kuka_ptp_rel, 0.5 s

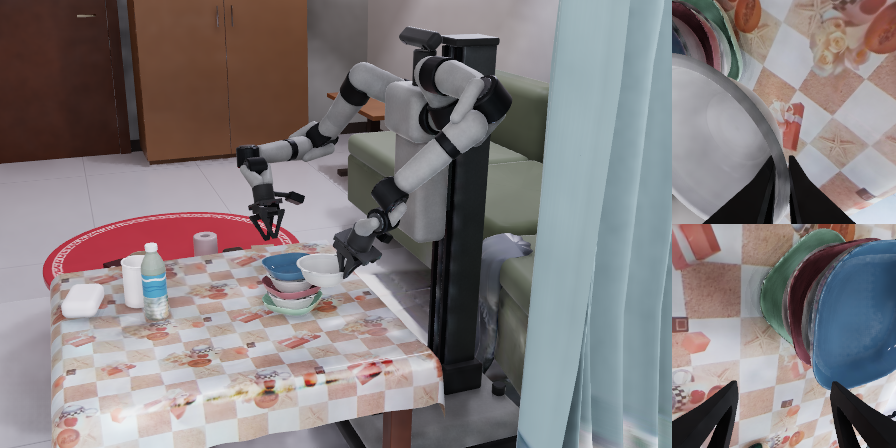R joints -22 36 -27 -105 -42 -66 -74, 400 -43 164, -2 41 -91, -10 90 41, 59. L joints -63 85 -89 -108 -47 -29 -14, 306 267 168, 22 -36 -90, -44 79 -43, 8. Camera 881 1759 873, -33 -88 -34, -94 35 0

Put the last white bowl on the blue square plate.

R: PTP_REL {A1 -0.53, A2 0.44, A3 0.34, A4 0.60, A5 0.64, A6 -0.73, A7 0.17}
R: GRIP(60.0)
L: PTP_REL {A1 -1.96, A2 -0.40, A3 0.09, A4 -3.61, A5 3.42, A6 1.64, A7 -4.49}
L: GRIP(0.0)
